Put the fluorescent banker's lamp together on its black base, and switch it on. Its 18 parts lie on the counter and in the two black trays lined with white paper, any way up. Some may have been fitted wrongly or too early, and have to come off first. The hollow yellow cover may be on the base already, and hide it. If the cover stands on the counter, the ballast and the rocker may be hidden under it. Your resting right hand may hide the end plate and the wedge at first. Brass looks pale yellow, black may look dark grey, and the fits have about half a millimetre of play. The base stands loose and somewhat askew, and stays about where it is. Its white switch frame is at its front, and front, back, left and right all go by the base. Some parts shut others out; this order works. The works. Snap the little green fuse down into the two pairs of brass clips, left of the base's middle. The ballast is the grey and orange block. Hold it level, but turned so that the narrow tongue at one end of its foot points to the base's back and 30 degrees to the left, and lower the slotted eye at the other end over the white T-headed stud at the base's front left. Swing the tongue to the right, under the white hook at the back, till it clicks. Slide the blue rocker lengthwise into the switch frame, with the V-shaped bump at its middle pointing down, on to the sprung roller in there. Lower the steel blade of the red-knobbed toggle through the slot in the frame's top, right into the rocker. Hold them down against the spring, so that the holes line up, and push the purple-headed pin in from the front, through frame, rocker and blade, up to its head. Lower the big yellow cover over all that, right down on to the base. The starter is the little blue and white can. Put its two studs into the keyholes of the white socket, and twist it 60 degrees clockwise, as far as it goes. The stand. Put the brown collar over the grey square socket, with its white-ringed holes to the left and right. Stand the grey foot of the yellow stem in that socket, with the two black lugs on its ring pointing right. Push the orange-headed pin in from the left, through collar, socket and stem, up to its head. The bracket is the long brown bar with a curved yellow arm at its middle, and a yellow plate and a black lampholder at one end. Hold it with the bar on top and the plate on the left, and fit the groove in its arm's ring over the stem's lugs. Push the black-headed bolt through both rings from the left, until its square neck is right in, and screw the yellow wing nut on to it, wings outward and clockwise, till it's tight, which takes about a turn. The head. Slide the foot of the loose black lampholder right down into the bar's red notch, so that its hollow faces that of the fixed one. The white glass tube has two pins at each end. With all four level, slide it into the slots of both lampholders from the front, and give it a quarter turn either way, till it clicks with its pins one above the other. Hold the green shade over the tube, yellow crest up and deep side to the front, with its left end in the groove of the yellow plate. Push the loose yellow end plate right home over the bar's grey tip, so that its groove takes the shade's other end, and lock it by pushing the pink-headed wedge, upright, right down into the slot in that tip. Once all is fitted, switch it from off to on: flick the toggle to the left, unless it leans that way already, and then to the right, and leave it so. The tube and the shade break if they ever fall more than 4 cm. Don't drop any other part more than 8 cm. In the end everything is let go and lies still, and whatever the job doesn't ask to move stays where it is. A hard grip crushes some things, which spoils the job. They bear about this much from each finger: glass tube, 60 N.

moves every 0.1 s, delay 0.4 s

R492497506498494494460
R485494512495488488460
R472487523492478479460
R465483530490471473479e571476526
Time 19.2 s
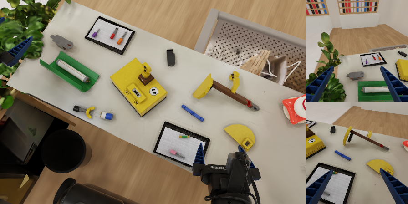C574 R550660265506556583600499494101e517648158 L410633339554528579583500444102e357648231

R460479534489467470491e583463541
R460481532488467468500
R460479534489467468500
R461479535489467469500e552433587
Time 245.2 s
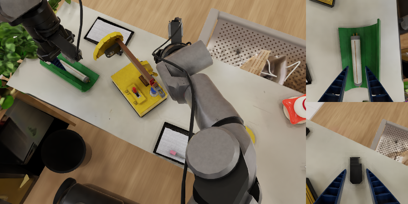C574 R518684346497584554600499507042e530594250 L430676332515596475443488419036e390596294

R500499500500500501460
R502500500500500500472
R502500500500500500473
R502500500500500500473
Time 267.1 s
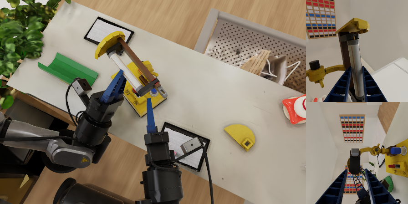C574 R500638290485499599502600501038e537639159 L484637311547444568465417456023e393645268

L503500501
L504500503
L506499503
L505499504
L504500502
L502500501
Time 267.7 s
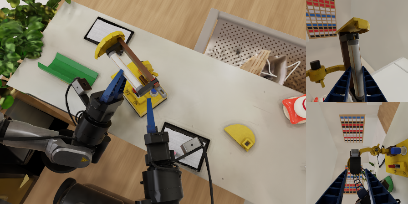C574 R500638290485499599502600501038e537639159 L484637311548444568465417456023e393645268

hold
hold
hold
hold
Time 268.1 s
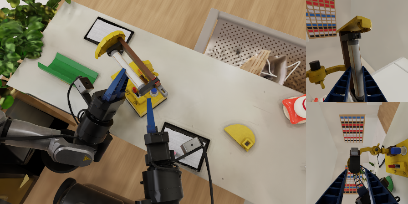C574 R500638290485499599502600501038e537639159 L485637312547444568465417456023e394644269

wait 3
L500499500495500507490
L499499499490500513490
L497499499486500516490
L497500499484500519490
L497499500483500520490
L498500500483500520490e481488506
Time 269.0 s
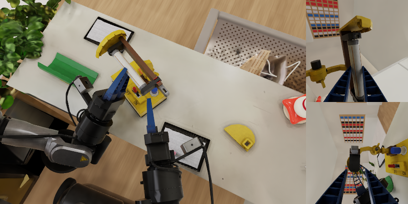C574 R500638290485499599502600501038e537639159 L486637312552454572474411462023e389642270

L498500500483500519490e491488508
L498500500483500519490
L499499501483500520490
L499499501484499520490
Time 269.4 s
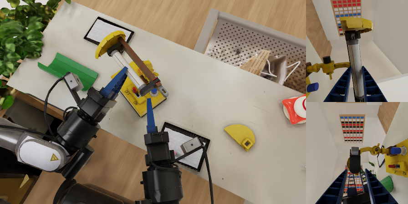C574 R500638290485499599502600501038e537639159 L486636312560488579502401484023e380637274

L499498500484499520490
L500498501484499520490
L500498501484500520490e533475517
L500498501484500520490
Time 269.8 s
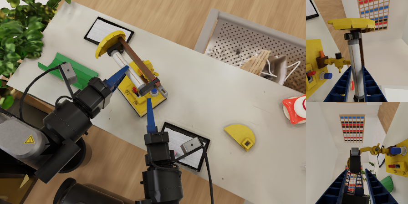C574 R500638290485499599502600501038e537639159 L485637312558526577530405509023e383629281

L500498501484499520490
L500498501484499521490
L501498502487499516490e524460510
L501498502491499511490e514462508
